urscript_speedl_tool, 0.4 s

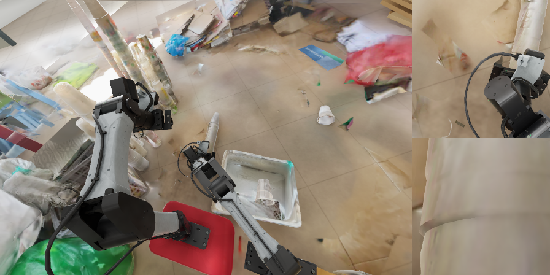R -158 923 429, 16 71 69, 97 1 -23, 96. L -268 483 361, 1 89 46, 100 -1 -1, 98. Camera 948, -15 86 50, 99 17 0

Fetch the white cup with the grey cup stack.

speedl(in_tool([0.017, -0.001, 0.017, 0.00, -0.01, -0.01]), a=5) # right
rq_move(6) # right
speedl(in_tool([0.000, 0.000, 0.000, 0.00, 0.00, 0.00]), a=5) # left
rq_move(0) # left
